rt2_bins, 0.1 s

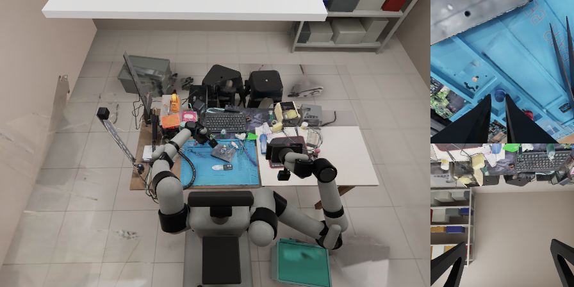R 274 -253 421, 78 -1 -62, 1 100 -1, 89. L 532 80 22, 0 -1 -100, -71 71 0, 15. Camera -186 15 1228, 51 -1 -86, -1 -100 0

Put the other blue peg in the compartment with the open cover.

0 128 128 128 128 128 128 3 127 123 134 130 127 127 207
